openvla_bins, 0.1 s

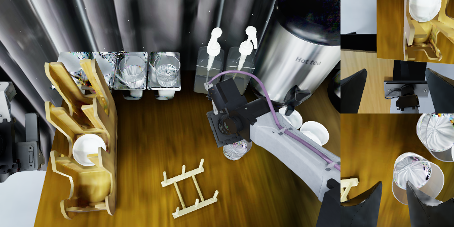R 164 74 785, -2 12 99, 95 -30 5, 35. L -303 92 523, -6 5 100, 100 -7 6, 87. Camera 812, 0 -51 -86

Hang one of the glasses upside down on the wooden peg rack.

128 129 129 128 128 128 100 128 128 128 128 128 128 255
